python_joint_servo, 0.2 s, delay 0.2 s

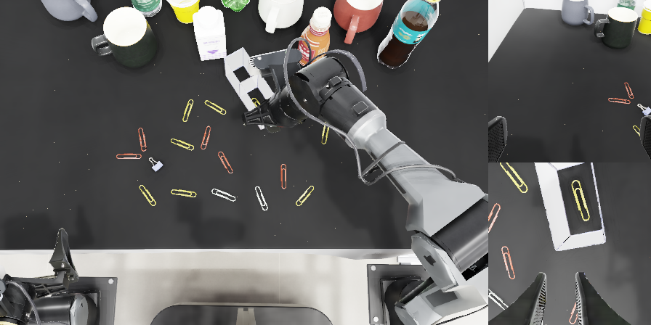R joints 33 105 -83 6 63 16, 324 -66 112, 12 22 -97, 28 -94 -18, 20. L joints 0 0 -30 2 63 -5, 108 314 202, 86 6 -51, 9 -100 3, 99. Camera 54 -5 893, 24 -1 -97, -3 -100 0
right.servo_j([0.576, 1.827, -1.456, 0.112, 1.095, 0.275])
right.gripper.move(0.020)
left.servo_j([0.005, -0.005, -0.515, 0.034, 1.099, -0.091])
left.gripper.move(0.099)

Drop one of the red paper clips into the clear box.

right.servo_j([0.655, 1.676, -1.145, 0.070, 0.961, 0.566])
